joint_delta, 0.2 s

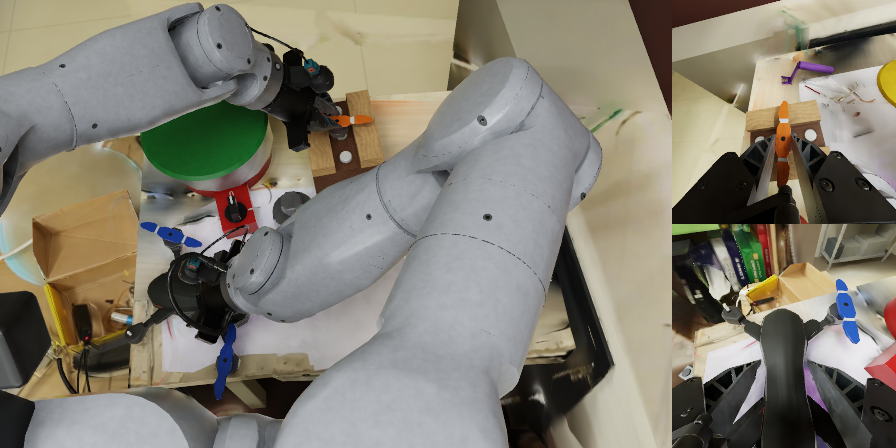R joints -12 -61 -47 -105 78 2 -17, 302 39 23, 23 59 -77, 93 -36 0, 56. L joints 10 -97 29 -40 -62 14 -35, 521 -176 112, 15 -54 -83, -98 1 -19, 18. Camera -19 -193 876, 44 3 -90, -8 -99 -7

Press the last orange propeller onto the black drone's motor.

R500500500500500500500485 L445585485339489535551487
